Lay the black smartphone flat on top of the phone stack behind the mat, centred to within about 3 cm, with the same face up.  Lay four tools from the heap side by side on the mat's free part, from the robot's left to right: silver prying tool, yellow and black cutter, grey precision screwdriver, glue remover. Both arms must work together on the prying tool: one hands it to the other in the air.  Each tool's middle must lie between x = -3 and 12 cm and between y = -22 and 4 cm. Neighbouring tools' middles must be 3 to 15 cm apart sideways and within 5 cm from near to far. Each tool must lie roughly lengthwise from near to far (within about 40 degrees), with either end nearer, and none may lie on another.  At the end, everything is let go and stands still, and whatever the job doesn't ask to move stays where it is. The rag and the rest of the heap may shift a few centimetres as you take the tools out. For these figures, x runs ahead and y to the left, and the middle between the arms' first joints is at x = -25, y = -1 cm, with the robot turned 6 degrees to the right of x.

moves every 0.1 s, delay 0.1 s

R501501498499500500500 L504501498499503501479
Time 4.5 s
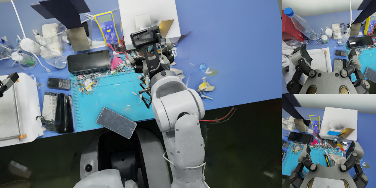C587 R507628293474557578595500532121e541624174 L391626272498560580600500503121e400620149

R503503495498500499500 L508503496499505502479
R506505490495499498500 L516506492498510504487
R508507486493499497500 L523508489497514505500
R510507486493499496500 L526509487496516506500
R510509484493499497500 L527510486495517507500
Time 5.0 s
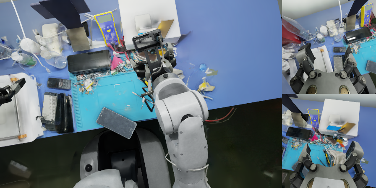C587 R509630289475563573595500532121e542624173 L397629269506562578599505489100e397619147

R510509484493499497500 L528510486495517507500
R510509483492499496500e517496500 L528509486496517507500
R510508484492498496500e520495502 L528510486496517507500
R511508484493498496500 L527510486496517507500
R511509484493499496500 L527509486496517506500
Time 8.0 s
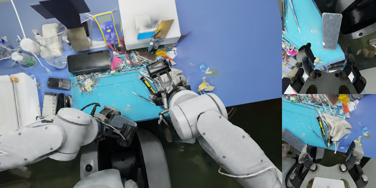C587 R524647260486594531592500540121e587593183 L474657226520598496462504408100e388598204

R504500500 L505502498499503501500e501481519
L502501501500504502500
L504502499500504502500
Re507484507 L506502498500504502500e507485514
Re507483507 L504502498e504481516
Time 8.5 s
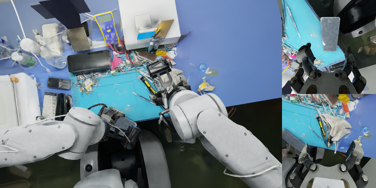C587 R525647259486594531592500539121e590588186 L476658225517598493456501410100e390593210

R502499501 L500500502
hold
hold
hold
hold
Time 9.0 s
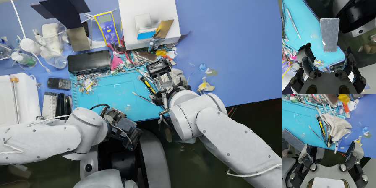C587 R525647259487594531592500540121e591585187 L477658225516598493454501411100e391589213

hold
hold
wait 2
L499506500500500502500
L499512500502500504500
L498524499504500508500e516494509
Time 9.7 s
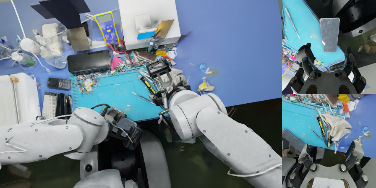C587 R525647260487594531592500539121e592585187 L477659225514599494454501411100e393589214

L498532497505500511500e524493511
L496531501504501510500
L498528500502500506500
L499522499501500503500
L500516497e507495505
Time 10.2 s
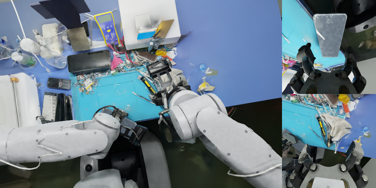C587 R525647260487594531592500539121e592585187 L476673225501600500455501411100e401589216

L500510499e505490507
L497505503
L498502501501500500460
L500501500500500500460
L500500500500500500473
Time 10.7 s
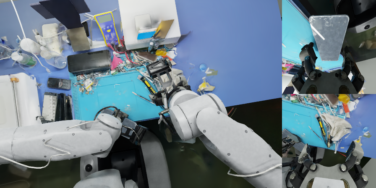C587 R525647260487594531592500539121e592585187 L476677225501600501455501411080e403587217

L499500500500500500487
L499500500500500500487
L499500500500500500487
L499488500
L500475500
L502468502e497477513
L502468502e498472514
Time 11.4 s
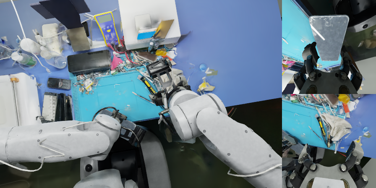C587 R525647260487594531592500539121e592585187 L476671224501600500455500411073e402585218

L499481503
L500493502
hold
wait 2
L498498505500497500490
L496497510500495500490
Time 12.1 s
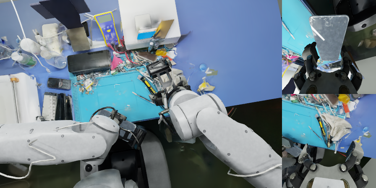C587 R525647260487594531592500539121e592585187 L476665224501600500455501411073e401578222

L490494522500489500490e495485505
L486492531500484500490e493482507
Re503491503 L483490537502483501490
Re504490504 L485490535501482500490
R502500501 L491493523500488500490
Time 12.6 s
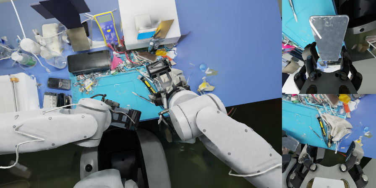C587 R525647259487594531592500539121e592584188 L471661236501600500477500403073e398573223

R499502499500498500460 L490494523500488500490e498487504
R497504497499496499460 L488492527500485500490e497485505
R498503497498497499460 L488493526502489501490
R495506496497493498460 L489494524501490500490
R493509494496489496460 L488493528500487500490
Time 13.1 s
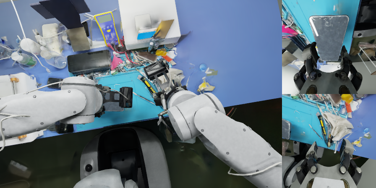C587 R524648258487595529589499545070e592584189 L466658248500600501499501400073e396569224

R493507495496492497460e497499513 L488494526500489500490e500489503
R493506496497492497475e497498514 L489497525500494500490e502489503
R495508496496490496489 L486499530501496501490
R493508494496490497500 L486499531501495500490
R492508495496491497500 L488500530
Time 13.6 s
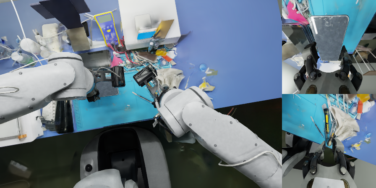C587 R520652255489597519579497561022e589586195 L459657262500600501513501401073e397566225

R493509494496490496500e494500515 L488500533
R492509494496490497500e495497517 L486500535
R497504497498494498500 L492500522
R496505497497494498500 L492501521
R494508494495491496500 L490502527
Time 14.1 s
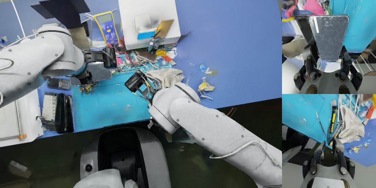C587 R517656252492599512568497573022e586588200 L454657276500600501515501401073e401566226

R492509493495490496500e493499517 L486503531
R490510493495489497500e493496519 L489508525
R493510493495487495500 L492514519
R494509494496490496500 L495516510
R494506495497494498500 L498515502
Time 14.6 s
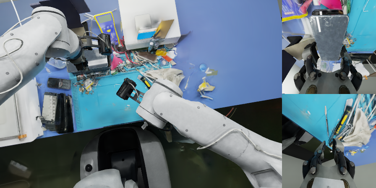C587 R513660248499600502551499586022e581590207 L449661288501600501515501401073e411569225

R499504498498498499500e501488512 L501510499
R501502500e504485510 L501506499
R505500502 L500503500500501500522
R504501500 L500501500500501500522
R503501499 L500501500500500500516
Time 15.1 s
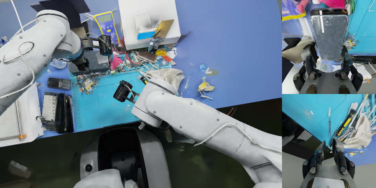C587 R511661248500600501547499588022e580588211 L448664289501600501515501401084e415571224

R502501499
hold
hold
hold
L500491500
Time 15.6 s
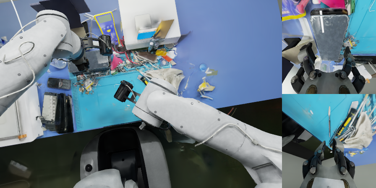C587 R512661247500600500547500588022e581588211 L448664289501600501515501401094e415571225

L500484500
L500481502
Re502488507 L499489501
Re503486509 L500491501
R503499503 L499491501
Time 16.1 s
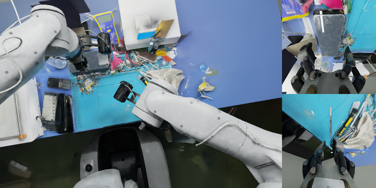C587 R511662247499600499548501588022e581586212 L449659288500600501514501401094e411568226

L500490501
R500501498 L499491501
Re501488508 L500492501
Re502486509 L500492501
R501499502 L500492501
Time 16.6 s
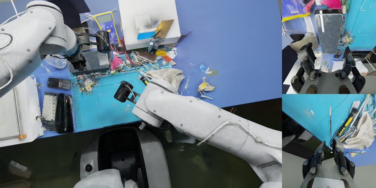C587 R512662247500600500547500588022e581583214 L449655288500600501514501401094e409566226

L499494501
L499497501
hold
hold
hold
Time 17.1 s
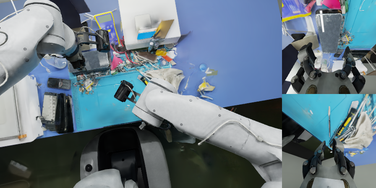C587 R512661247500600500547500588022e581582215 L449654288500600501514501401094e408565226

hold
hold
hold
hold
R496504503 L500499498499498499460
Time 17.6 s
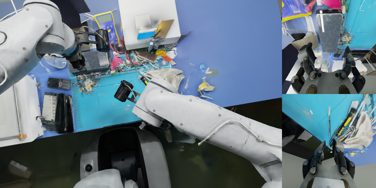C587 R512661247500600500548500588022e581582215 L449653289500600501515501401094e408565226

R491509505 L501498496499495498460
R484518509 L502498493498491497460
R479524511500499500500 L503497489497488495465
R485517506e485503514 L502498492498492496477
R491516502e490498512 L501498491497491496490
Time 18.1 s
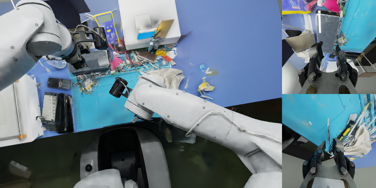C587 R506668251500600500547500588022e576586219 L449652286506600498528497404033e403565226

R494519506 L504497487496486494500
R496518503 L503497486496485493500
R498514500 L503497486496485493500
R501509499 L504497485496485493500
R501506499 L504497485496485493500
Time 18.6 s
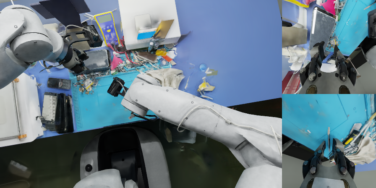C587 R503675252500600501547500588022e572587222 L451650279517598495552487415028e393566224

R500504499e499494505 L504496486497485492500
R500502499e499493506 L504496486497485492500
R501500501500499500479 L503497485496485493500e478502491
R501500501500500500479 L504497485496485493500e479503490
R501501501500500500491 L503497486496485493500
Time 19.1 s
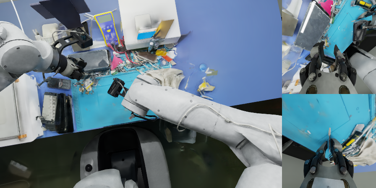C587 R503677252499600500546500589007e572585224 L453648272532595496571473435028e381568220

L504497486496485493500
R500496500 L504497486497485493500
R500491499499501501500e502490504 L505496485497485493500
R498478500496504504497e507485503 L506497484496485493500
R498467503495507506497 L508497483496485492500
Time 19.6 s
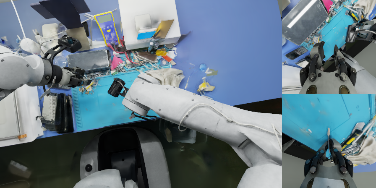C587 R503674251498600497548503588004e572584224 L455646266543590501583460460028e371572213

R492468505492509508497 L511498482496485492500
R486474505489510509497 L512499481496485493500
R481481507488511509497 L514498480496485493500e491523478
R477486508488510509497 L514498480496485492500e492525476
R474489507488510509497 L515498480497484492500
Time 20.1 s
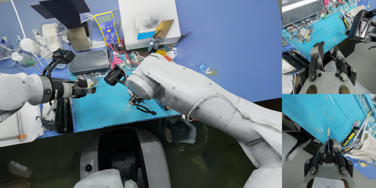C587 R498662252483597482559524577004e574580224 L459644258552585508585449486028e365579205

R474489506488511509497e489499510 L514499480496484493500
R473489505490512510497e492499507 L514498480496485492500
R473488509493514510497 L514498481496485492500
R472488507493514509497 L513499481496486493500
R476490505494512508497 L512499483497488494500
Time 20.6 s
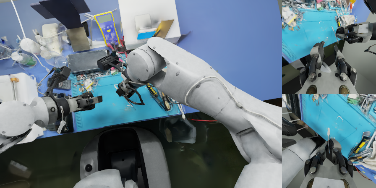C587 R483655255458586470568551553004e570582227 L467643249559578521577438517028e363591192

R481493503496509506497 L509499488498492495500
R486494502496508505497 L507499492498496497500
R486494502497507505497 L504500495499497498500e499499499
R488496503498506504497 L504499497500497498500e497497501
R490496501498504503497 L501501497
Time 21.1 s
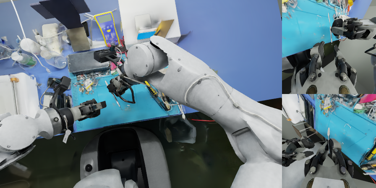C587 R475652257446579472569561539004e569584227 L470642245561575525570434527028e364597185

R492497501498504503497 L502500497499499500500
R494497501499503502497 L501501498
R495498501498503502497 L502500499
R493497501498503502497 Le496492506
R493497502499503502497 Le495491507
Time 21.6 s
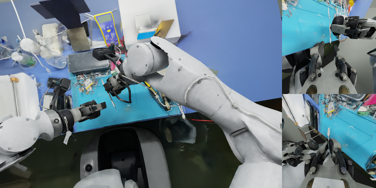C587 R471650258440576473569565532004e568586226 L470642244561575526569434529028e363597185

R494497501
R497499500
hold
hold
hold
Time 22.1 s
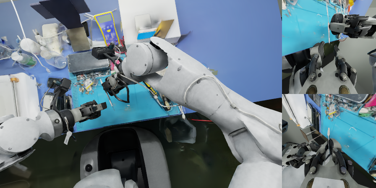C587 R470650258439575474568566530004e568586226 L470642243561575526569434529028e363595187

hold
hold
hold
hold
L502503501
L505506502
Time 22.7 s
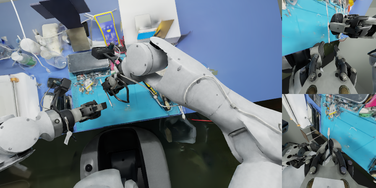C587 R469650258439575474568566530004e568586226 L470642244561575526569434529028e363595187

L509510504
L510510504
L508510503e504498509
L506507502e501495509
L504506502
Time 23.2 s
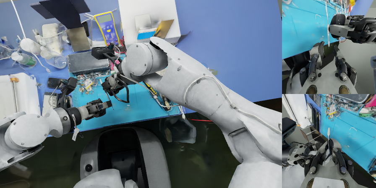C587 R469650258439575474568566530004e568586226 L474646245561575526569434529028e365596190

L505505502
L505505502
L505505502
L504503501e500495507
L503503501e499493508
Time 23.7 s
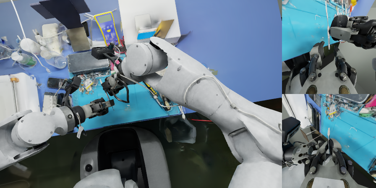C587 R469650258439575474568567530004e568586226 L476649246561575526569434529028e367595192

L502503502
L501503501500500500472
L502500500500500499472
L501500500500500500485
hold
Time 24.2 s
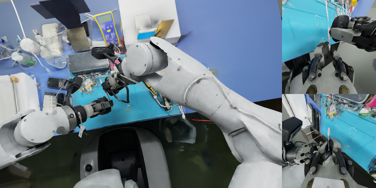C587 R469650258439575474568566530004e568586226 L476650246561575526569434529004e367594194

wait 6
R500500500499500500522
R500500500499500500522
R500500500500500500515
R502500501 L498501500
R502500501 L498501500
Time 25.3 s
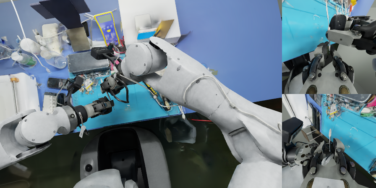C587 R469649258439574474568567530024e568586226 L477650246561575526569434529004e367594194

L498501500
hold
R503497502
R506493503
R512488506 L498503498499500503496
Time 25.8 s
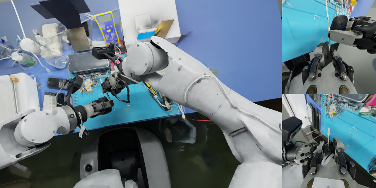C587 R470649258439575474568567530024e568586226 L477650246561575526569434529004e367594194

R516485507502500499500 L497505496498500505496
R521492508505498494500 L495508491496501509496e504492513
R524499508506496491500 L492512487494502514496e507490518
R525507507507495489500 L491514486494502516496
R526511506508494487500 L492514486494502516496
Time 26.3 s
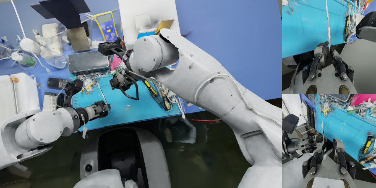C587 R480646262447582477573558537024e572581226 L472655242547586520580449533004e370590200

R526512504509493486500 L490516486493502517496e516456546
R525512505509494487500 L486515490495503519496e523453546
R525512505508494487500 L485515490495503519496
R526512505508494487500 L486515489494502518496
R525512505509494487500 L488517489494502517496e537471527
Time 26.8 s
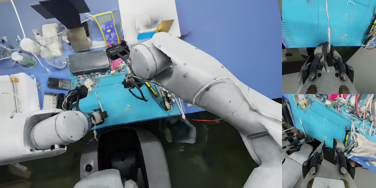C587 R494653264472595486579531553024e573577227 L467663234519598506591480535004e380575217

R526512504508494486500 L488518491496502516496e538475522
R524511503507494487500 L491519497498502511496
R522511504508494488500 L495521499499501506496
R516508502506495491500 L497520499
R511505500503497494500e499491504 L500517498e516492506
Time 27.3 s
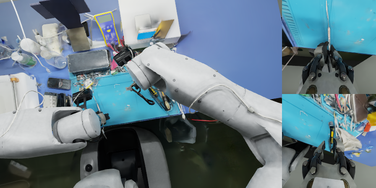C587 R507659267496600499577504563024e573575228 L463672230500600500594500534004e394568224

R505502501e499490504 L500511500e517484508
L497505504
L498502503501500501516
L500501501500500500516e504495502
L500501500500500500512e504495502
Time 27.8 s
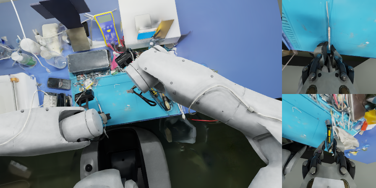C587 R509660267500600500576500565024e573573229 L463676230500600500594500534012e398566226

hold
hold
hold
hold
L500491500
L499483500
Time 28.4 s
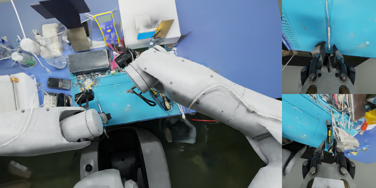C587 R509660267500600500576500565024e573572229 L463676230499600500594501534019e399564226

L500482501e504475505
L500490501e510475505
Re500492503 L498492502
Re499491503 L498491500
R501499501 L500491500e509480502
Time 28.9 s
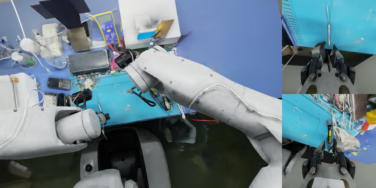C587 R509660267500600500576500565024e573571229 L463670230499600500594501534019e401556228

L500492500e512477502
L498493501
L498493500
L500493499
L500495499e510484500
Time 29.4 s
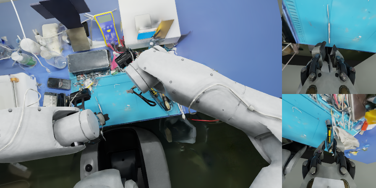C587 R509660267500600500576500565024e573571230 L463666230499600500594501534019e404549228

Re499493502 L500498500e510486500
Re499494502 L497499501
hold
hold
hold
